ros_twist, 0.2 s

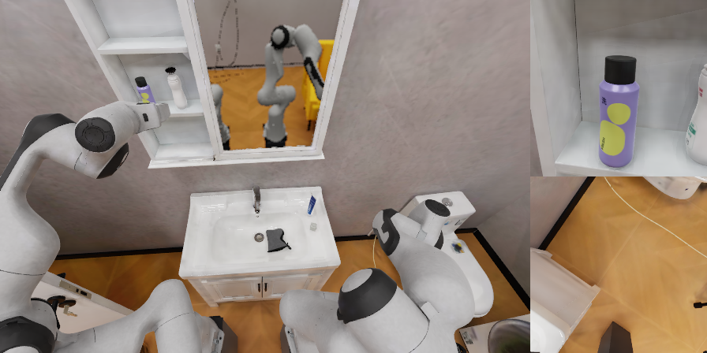R 214 -579 262, 0 0 -100, -82 -57 0, 78. L 520 313 723, 92 12 -37, 13 -99 0, 63. Camera -122 -40 1116, 65 -4 -76, -7 -100 0

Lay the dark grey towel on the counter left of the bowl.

right_twist: {linear: {x: 0.000, y: 0.000, z: 0.000}, angular: {x: 0.00, y: 0.00, z: 0.00}}
right_gripper: {position: 0.078}
left_twist: {linear: {x: -0.035, y: -0.005, z: -0.001}, angular: {x: 0.00, y: 0.00, z: 0.00}}
left_gripper: {position: 0.063}
